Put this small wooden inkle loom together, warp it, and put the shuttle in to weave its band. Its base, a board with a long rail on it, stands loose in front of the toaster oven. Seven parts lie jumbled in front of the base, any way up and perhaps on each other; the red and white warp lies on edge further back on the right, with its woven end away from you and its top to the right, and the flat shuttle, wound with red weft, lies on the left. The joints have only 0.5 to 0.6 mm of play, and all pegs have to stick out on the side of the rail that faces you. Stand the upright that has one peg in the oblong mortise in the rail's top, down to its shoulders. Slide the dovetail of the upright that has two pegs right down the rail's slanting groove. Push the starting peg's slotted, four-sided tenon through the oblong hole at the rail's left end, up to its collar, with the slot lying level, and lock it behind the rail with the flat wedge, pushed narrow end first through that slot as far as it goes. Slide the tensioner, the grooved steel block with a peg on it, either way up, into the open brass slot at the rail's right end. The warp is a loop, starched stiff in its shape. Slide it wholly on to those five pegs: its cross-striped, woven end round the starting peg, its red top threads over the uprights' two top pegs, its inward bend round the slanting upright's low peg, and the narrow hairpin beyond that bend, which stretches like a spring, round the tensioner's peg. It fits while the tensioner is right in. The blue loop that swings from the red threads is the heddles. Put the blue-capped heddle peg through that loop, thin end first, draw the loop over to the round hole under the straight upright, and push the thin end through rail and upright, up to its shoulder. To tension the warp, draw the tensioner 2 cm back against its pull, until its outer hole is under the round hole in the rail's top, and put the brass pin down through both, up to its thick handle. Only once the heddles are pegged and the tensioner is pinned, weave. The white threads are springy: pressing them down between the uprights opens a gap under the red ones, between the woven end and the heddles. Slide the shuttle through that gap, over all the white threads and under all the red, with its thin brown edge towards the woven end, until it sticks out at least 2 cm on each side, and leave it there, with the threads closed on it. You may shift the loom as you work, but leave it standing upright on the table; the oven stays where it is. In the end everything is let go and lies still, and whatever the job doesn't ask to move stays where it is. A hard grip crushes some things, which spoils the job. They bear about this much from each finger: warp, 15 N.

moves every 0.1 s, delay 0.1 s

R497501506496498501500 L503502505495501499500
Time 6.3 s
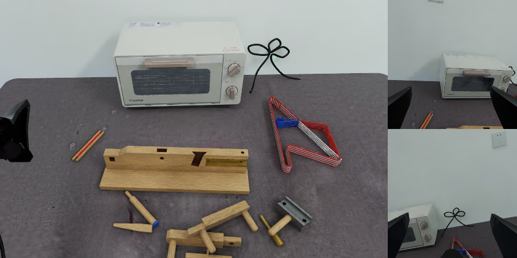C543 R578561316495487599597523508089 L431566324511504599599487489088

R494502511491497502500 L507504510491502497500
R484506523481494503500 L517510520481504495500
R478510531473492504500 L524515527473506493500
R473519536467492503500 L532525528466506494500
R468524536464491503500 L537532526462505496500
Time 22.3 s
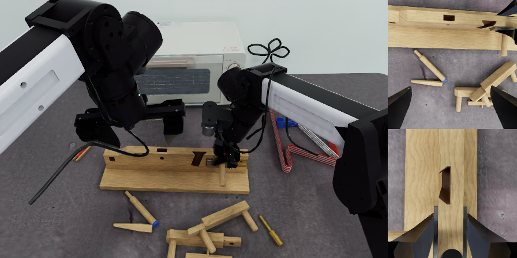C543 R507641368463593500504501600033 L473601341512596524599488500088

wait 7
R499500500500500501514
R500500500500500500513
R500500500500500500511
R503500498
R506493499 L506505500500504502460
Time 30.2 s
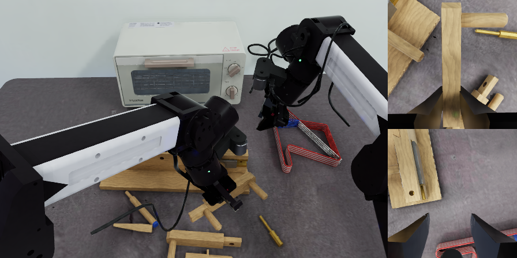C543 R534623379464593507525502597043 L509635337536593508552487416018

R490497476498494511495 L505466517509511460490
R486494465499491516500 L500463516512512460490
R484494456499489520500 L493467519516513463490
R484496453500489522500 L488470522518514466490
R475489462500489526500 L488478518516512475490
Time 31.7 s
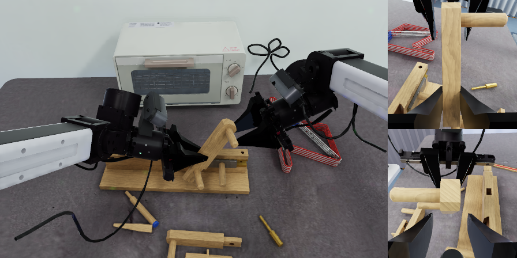C543 R514608353411541480484513598037 L502618351592537511517486402018

R499499499
hold
hold
hold
hold
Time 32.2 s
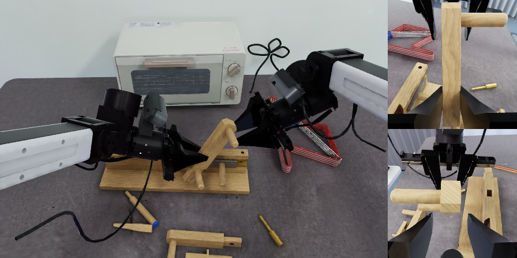C543 R514608353411540479483513598037 L502618351592537511517486402018

hold
R495502499
R490504498
R483507496499499500500
R479507496
R481505497
R486502499
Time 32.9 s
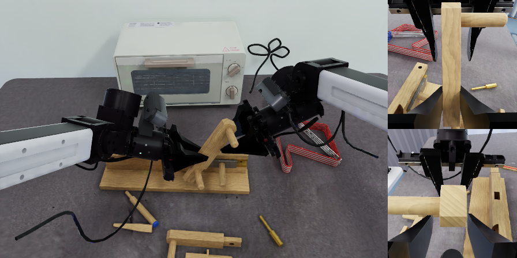C543 R507612351411539476481516597037 L502618351592537511517486402018

R493500500
R497499501
hold
hold
R500499500501501499463
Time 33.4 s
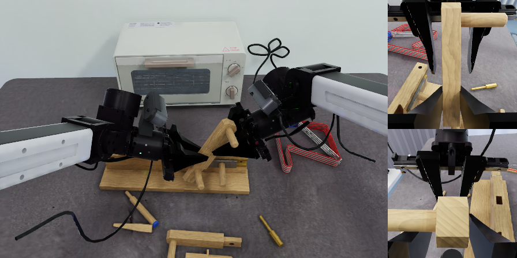C543 R505613351411539477482516597037 L502618351592537511517486402018

R500499500501501499463
R500500501501500499479
R500500500500500500484
R500500500500500500484
R500500500500500500484
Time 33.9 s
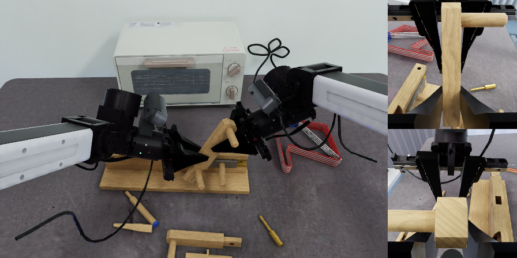C543 R505612351411540478482515597018 L502618350592537511517486402018

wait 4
L500500500500500500516
L500500500500500500516
L499500500500500500512
L499499499
L493496498
L487494498
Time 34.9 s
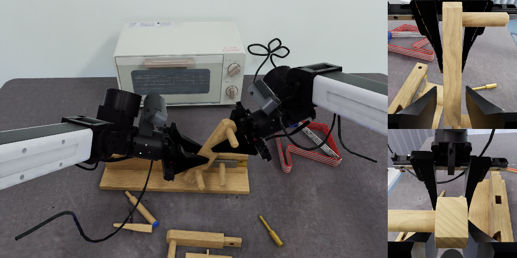C543 R505612351411540478483515597018 L502618350592537511517486402032

L480491497
L477489496
L481490495
L487492495
L495495496
